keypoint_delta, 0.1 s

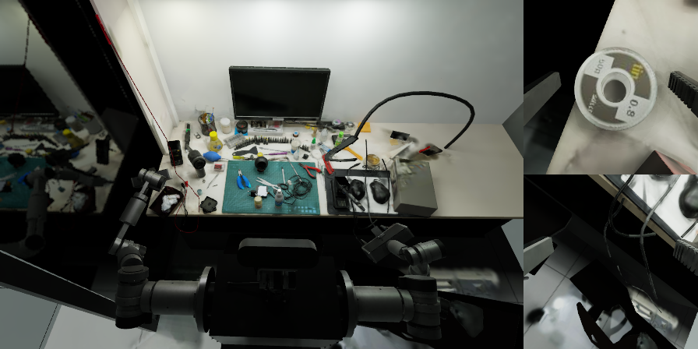R 432 1069 446, 1 82 57, 82 -34 47, 92. L -531 1171 780, -16 86 49, 95 0 31, 85. Camera 1200, -1 82 57, 100 1 0

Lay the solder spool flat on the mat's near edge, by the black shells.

R500500500499500500499500500 L499502500496500498504499502
